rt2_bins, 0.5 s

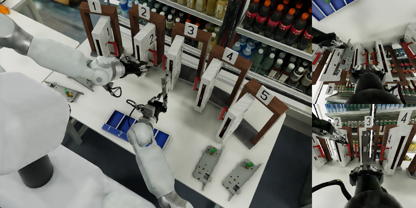R 594 -39 119, 93 13 -34, 14 -99 0, 20. L 635 72 222, 80 -22 -56, 29 96 3, 30. Camera -13 -343 1179, 44 25 -86, 50 -87 0

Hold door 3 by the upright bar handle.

0 131 130 126 128 128 128 255 155 124 117 121 120 133 168
